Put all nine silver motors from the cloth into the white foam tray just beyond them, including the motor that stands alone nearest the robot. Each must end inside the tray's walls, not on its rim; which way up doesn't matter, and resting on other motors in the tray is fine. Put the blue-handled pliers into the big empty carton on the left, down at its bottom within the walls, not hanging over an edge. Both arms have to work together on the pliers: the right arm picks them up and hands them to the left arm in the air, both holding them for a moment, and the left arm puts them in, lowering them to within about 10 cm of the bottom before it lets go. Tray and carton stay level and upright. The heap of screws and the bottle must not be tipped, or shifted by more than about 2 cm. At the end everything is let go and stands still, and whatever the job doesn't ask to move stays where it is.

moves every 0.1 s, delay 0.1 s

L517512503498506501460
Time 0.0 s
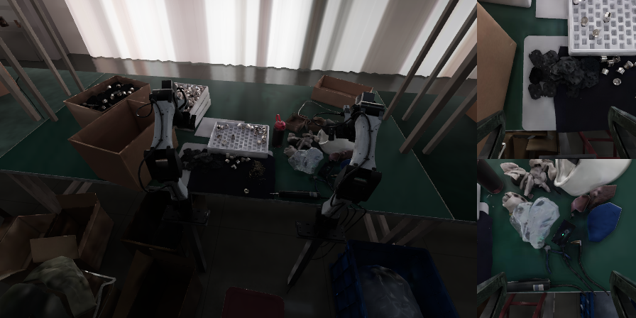C546 R610654425507587548599500486098 L437656448507588547599499488098

L535524506497512502460
L552536510496518503463
L558540511496520503482
L560543511495521504492
L561546511494521504500
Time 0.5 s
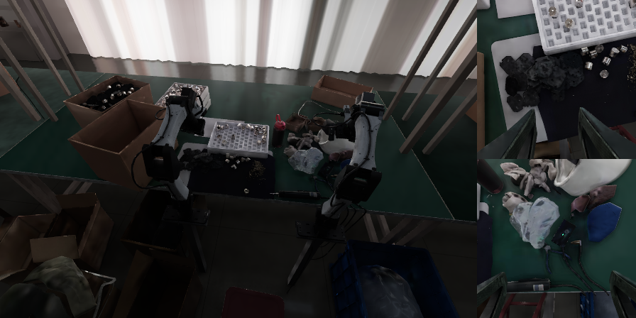C546 R610654425507587548599500486098 L459670451516591539592500462042

L562547511494521504500
L562546511494521504500
L559548511495518504500
L556552511497515503500
L546553509497512503500
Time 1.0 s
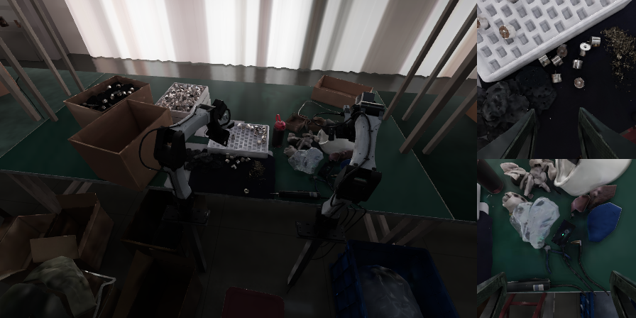C546 R610654425507587548599500486098 L486691456522594526578499437042

L537554507497511503500
L526548506498509503500
L519542504498508503500
L513531502499506502500
L510524502500505501500
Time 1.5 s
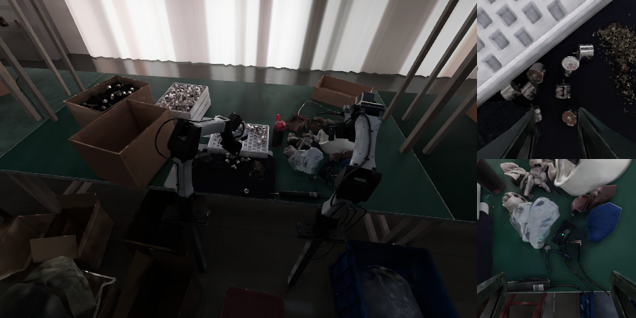C546 R610654425507587548599500486098 L497709458522595521571499430042

L506514501500504501500
L504507500
L503503500
L503502501
L503502501
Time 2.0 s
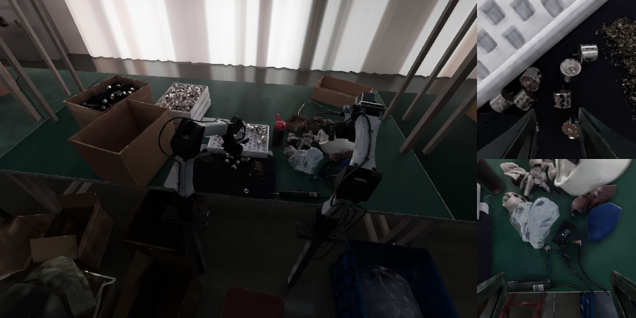C546 R610654425507587548599500486098 L498713459521596520570499429042

L503502501
L503502501
L503501501
hold
hold
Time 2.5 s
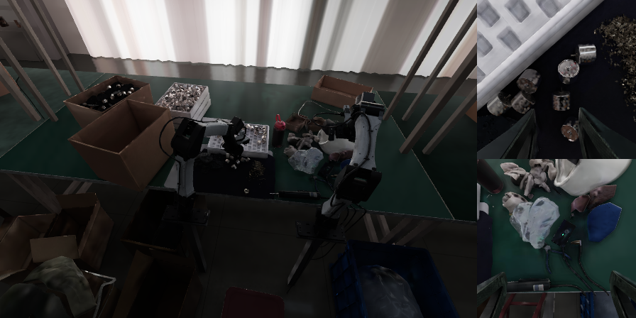C546 R610654425507587548599500486098 L498714458521596519568499427042

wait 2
L502509497501502499500
L504520492501505499500
L501530489498505501500
L498532490497503502500
L498527495
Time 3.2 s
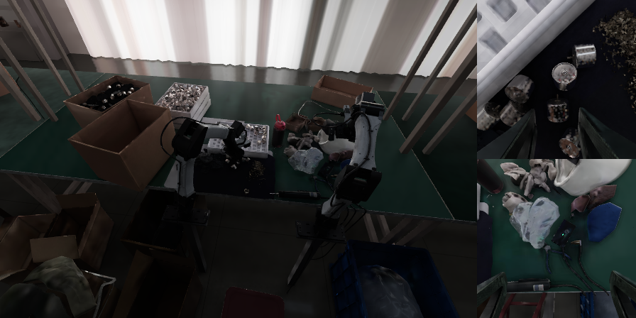C546 R610654425507587548599500486098 L500720458523595521566501425042

L497521496
L498512497
L498506497
L498503497
L498503497
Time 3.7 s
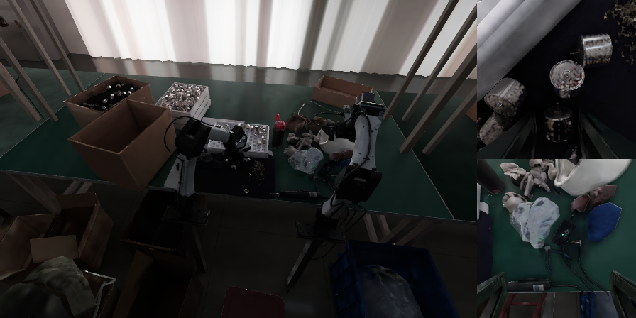C546 R610654425507587548599500486098 L500726458522595520565501424042

L498503497
L498502498
L499501498
L499501498
L499499499500500499460
L500497500500500499460
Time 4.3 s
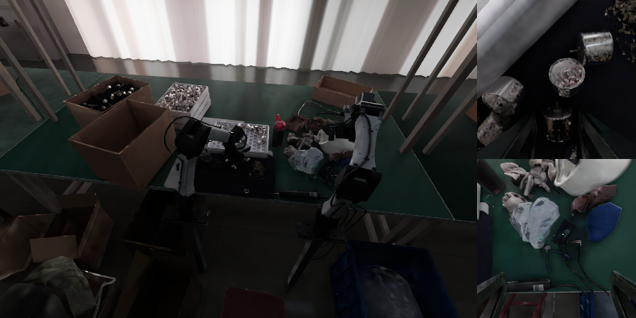C546 R610654425507587548599500486098 L500726458523595520565501424024

L499498498499500500478
L499498498499500500478
L503479504502500498478
L507461511505500496490
L510436519507500495490
L515413529510499493490
L515418542509497495490
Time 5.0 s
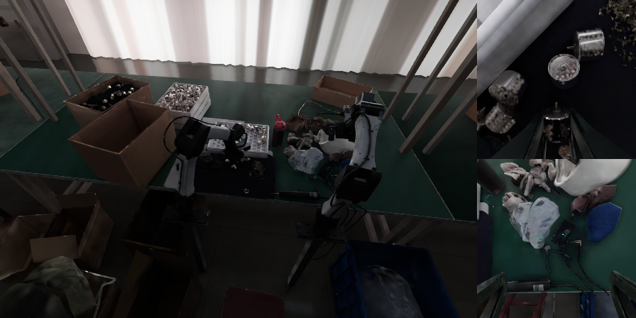C546 R610654425507587548599500486098 L500717458521596518565500424024

L511437549505495499490
L508468557501492503490
L505496563499490506490
L505513559500490505490
L505518553503491503490
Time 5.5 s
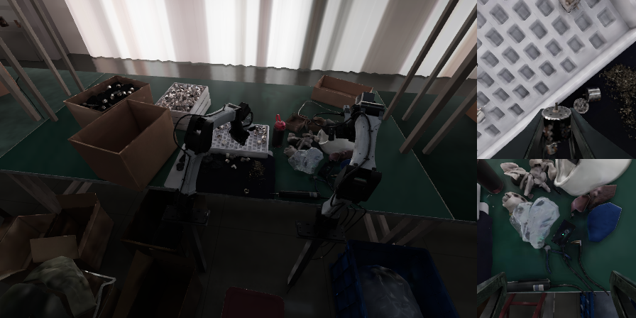C546 R610654425507587548599500486098 L507707479517597518569501428024

L500521534503493502490
L497523520503494501490
L497517513504496500490
L494516506501496501490
L492511502500496502490
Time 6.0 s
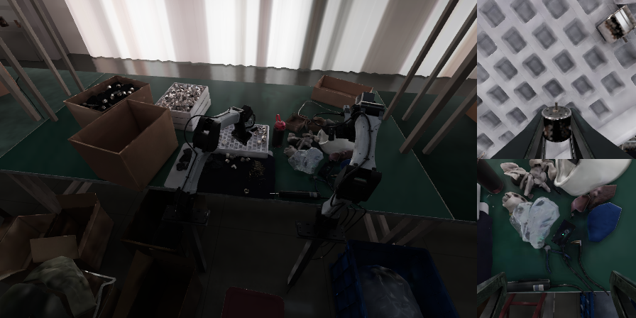C546 R610654425507587548599500486098 L509717487516596521571504430024

L493506503500496501490
L493502504500497501517
L494500504501497501517
L494500505501497501514
L494500504501497501500
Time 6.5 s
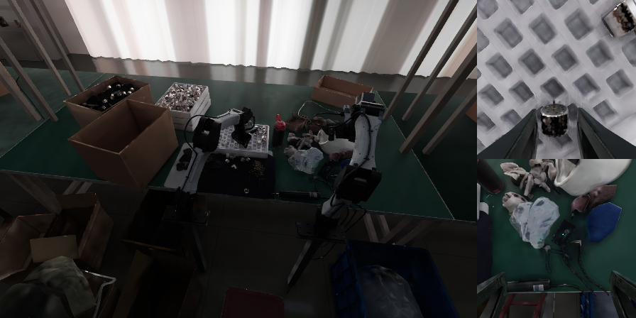C546 R610654425507587548599500486098 L509718486515597521572504430039

L495500503500497501500
L496500502
L498500502
hold
hold
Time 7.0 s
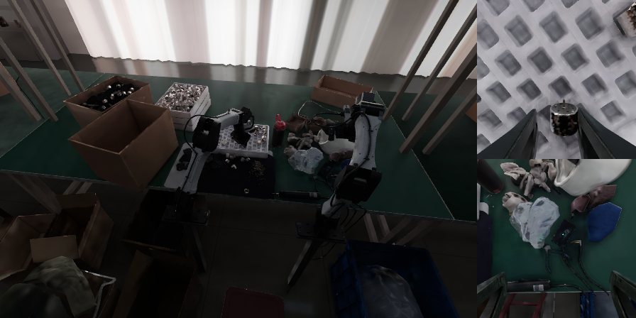C546 R610654425507587548599500486098 L507718487514597522573505432039

hold
L501498501
L501497501
L501497501
L502496502
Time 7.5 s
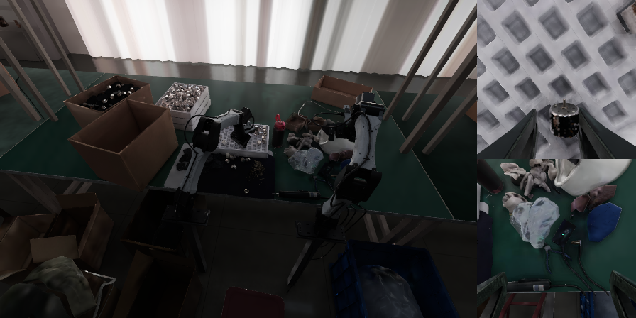C546 R610654425507587548599500486098 L507719487513597521573505432039

L502496502
L501497501
hold
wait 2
L504481506503500498500
L508462512506500496500
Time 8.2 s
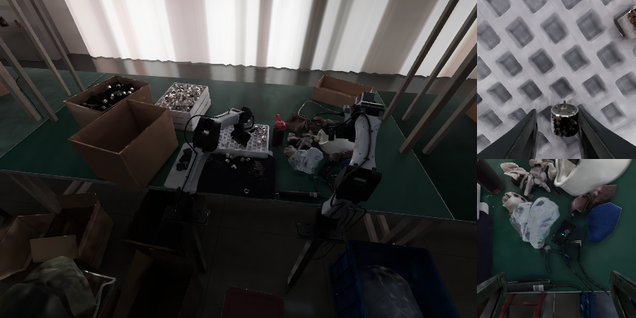C546 R610654425507587548599500486098 L507718488514597522573505432039

L509447509506499496500
L507444500504498497500
L501469462495495501500
L497491431488493504500
L498507417486492505500
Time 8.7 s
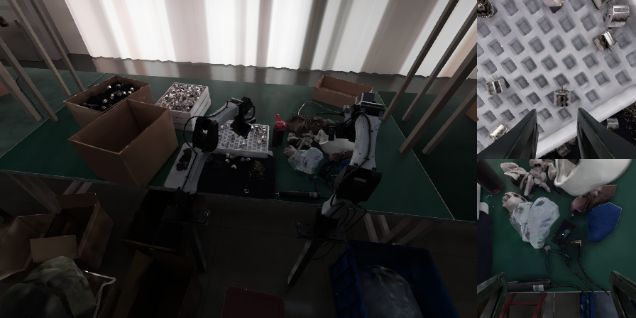C546 R610654425507587548599500486098 L506705481511598519577503436039

L503507423491492502500
L503516452496493500500
L501526475499494499500
L499526489500496499500
L497521491
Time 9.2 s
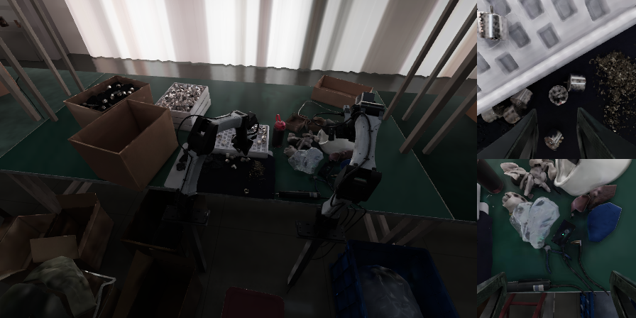C546 R610654425507587548599500486098 L507715462507599510581500441039

L499509494
L499503494
L499500495
L499500495
L500499495
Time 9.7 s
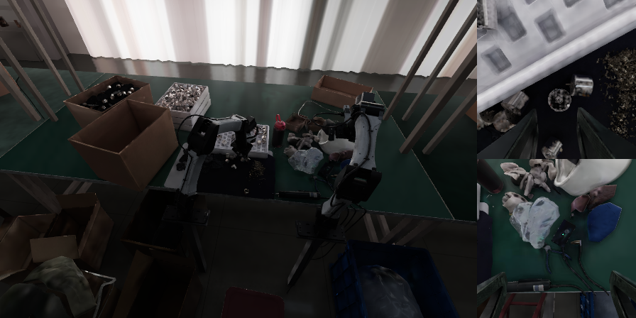C546 R610654425507587548599500486098 L507717462507599510581500442039

L500499495
L500497496
L501495498
L502494499
L502495500
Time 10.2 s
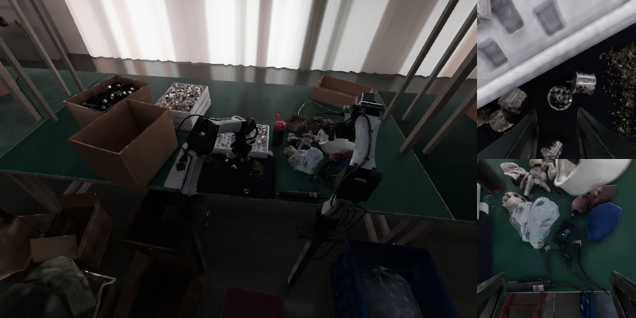C546 R610654425507587548599500486098 L506718461507599510581500442039

L501497500
hold
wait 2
L499511496
L499521494
L498524494
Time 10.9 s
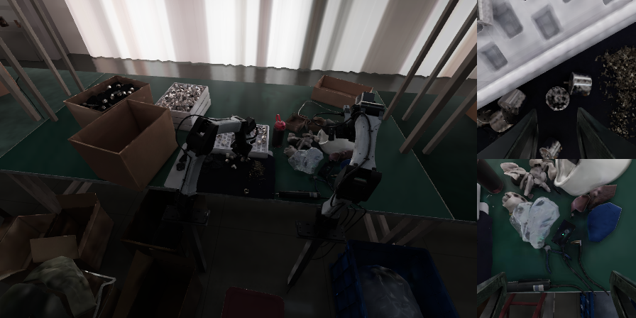C546 R610654425507587548599500486098 L507720460508599511581500442039

L499520497
L499513500
L499510500
L499509499
L499508500
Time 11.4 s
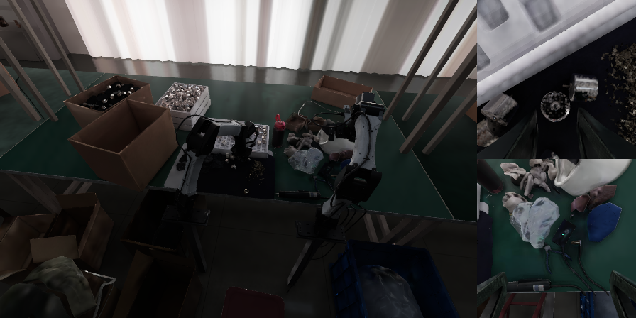C546 R610654425507587548599500486098 L506723460509599511581500441039

L499508500
L499508500
L499508500
L499508500
L499507500498500501461
L499505500499500501461
L500501501500500500478
L500501501500500500478
L500501501500500500478
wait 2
L505481507503500498490
L510462514506500496490
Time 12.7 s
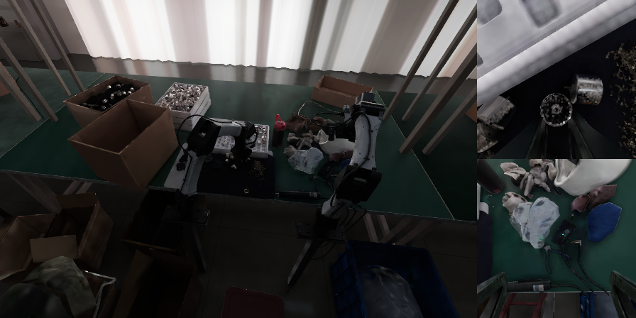C546 R610654425507587548599500486098 L506725459508599510581500441023

L515435522509500493490
L517415527511501491490
L518434533511503493490
L520460538509505495490
L522495544509506496490
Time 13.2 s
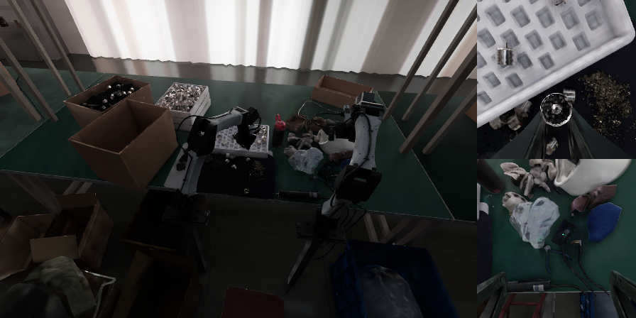C546 R610654425507587548599500486098 L514704468515597519580499440023

L522518548509505495490
L514528535508504496490
L506528519506504497490
L500521505503503498490
L495522498
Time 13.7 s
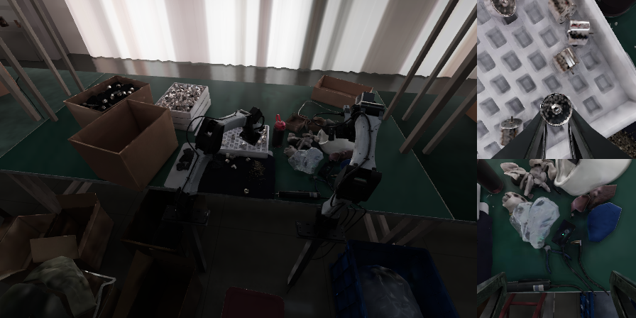C546 R610654425507587548599500486098 L522715483522593529578501437023

L495512498
L495504499
L496501499499501500514
L496500499500501500514
L496500499500501500512
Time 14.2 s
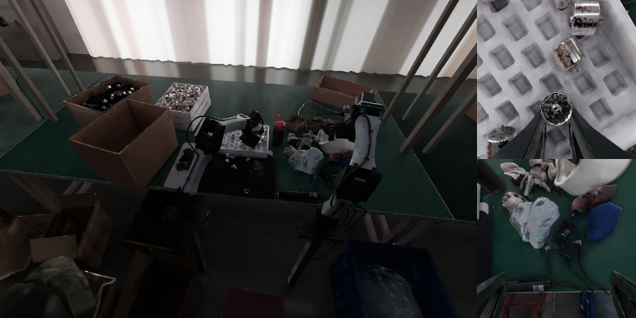C546 R610654425507587548599500486098 L522718483522593529577501437035

L496500499
L497497499
L498496500
L500496499
L501495499
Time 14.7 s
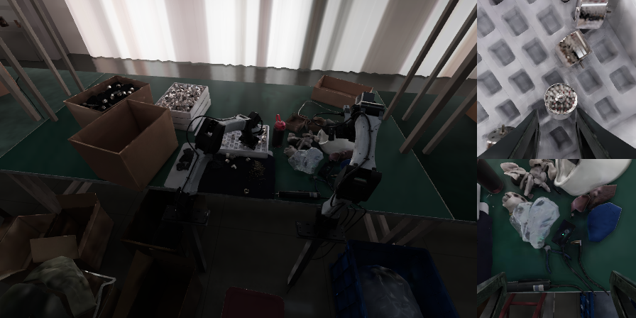C546 R610654425507587548599500486098 L520720483521593528577502436036

L500495499
L500495500
L500495499
L501495500
L501495500
L501495500
L501495500
L501496500
L501496500
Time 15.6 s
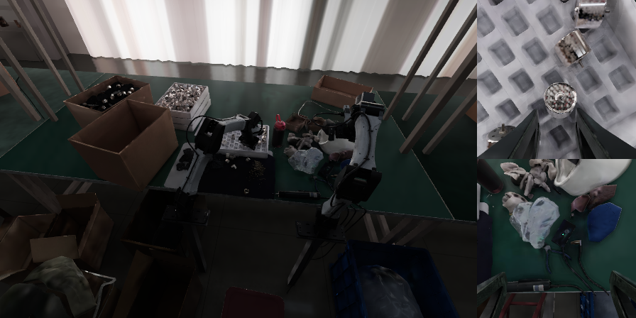C546 R610654425507587548599500486098 L520719483522593528577502436036

L501498500
hold
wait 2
L504480506502500498500
L508461511505500496500
L510444512506500495500
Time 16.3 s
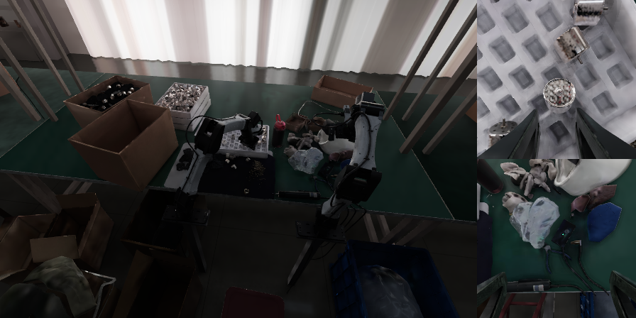C546 R610654425507587548599500486098 L520718482521594527577501436036

L509436509506501496500
L496457474500503500500
L487480444495505503500
L483505433493505504500
L490523437494506504500
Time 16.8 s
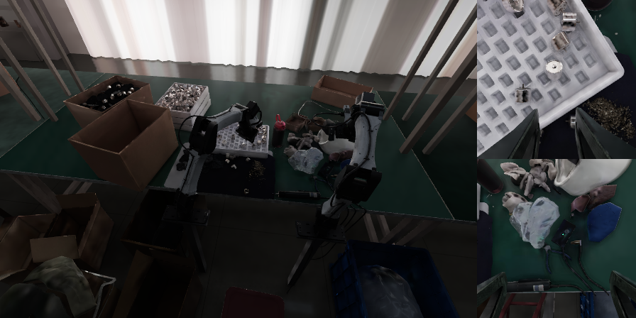C546 R610654425507587548599500486098 L515700470521594526575501434036

L497538463496504503500
L499546483496502502500
L501540495
L501534497497500502500
L501525498497499502500
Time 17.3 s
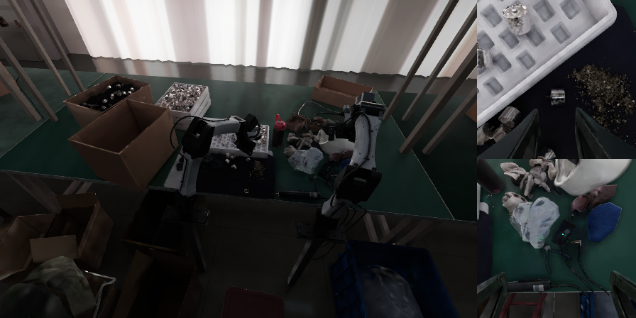C546 R610654425507587548599500486098 L514711462522595523572500431036

L501522498497499502500
L501520498497499502500
L501520498497500503500
L501519498497500503500
L501519498497499502500
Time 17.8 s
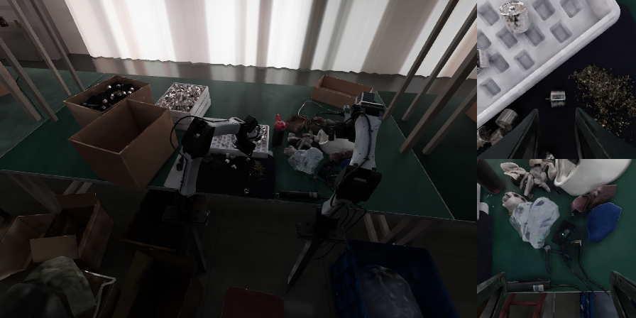C546 R610654425507587548599500486098 L514712462522595523572500431036

L501516498498499502500
L500511497
L501505498
hold
hold
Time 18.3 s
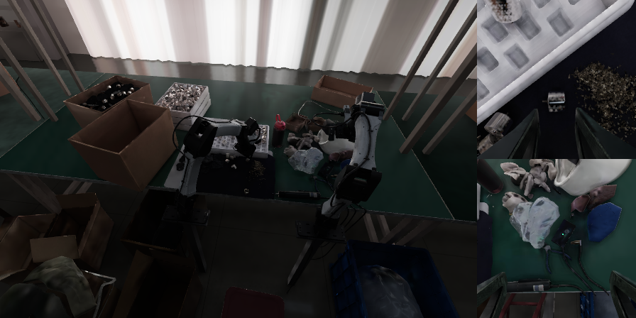C546 R610654425507587548599500486098 L514716461521595522573500431036

hold
hold
L499509500
L498517499
L498519498
L498517498
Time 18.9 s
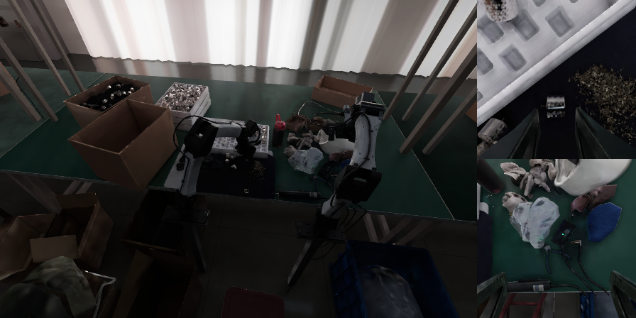C546 R610654425507587548599500486098 L514721461521595522573500431036

L499508500
L500503500
hold
hold
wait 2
L500500500500501500465
